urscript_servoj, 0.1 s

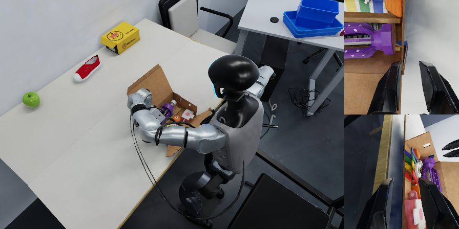R joints -15 -75 81 -38 -40 8 -30, 118 -40 47, 45 85 -29, 51 2 86, 29. L joints -98 53 -85 25 8 -55 -69, 311 130 102, 4 1 -100, -4 100 1, 22. Camera -145 516 958, 37 -46 -81, -78 -63 0
servoj([-0.2558, -1.3053, 1.4103, -0.6551, -0.6964, 0.1383, -0.5200]) # right
rq_move(161) # right
servoj([-1.7052, 0.9319, -1.4859, 0.4390, 0.1469, -0.9672, -1.2048]) # left
rq_move(186) # left

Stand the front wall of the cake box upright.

servoj([-0.2297, -1.2119, 1.4178, -0.6957, -0.7315, 0.2572, -0.4528]) # right
servoj([-1.6691, 1.0182, -1.5020, 0.3857, 0.0352, -0.9072, -1.2423]) # left
rq_move(185) # left
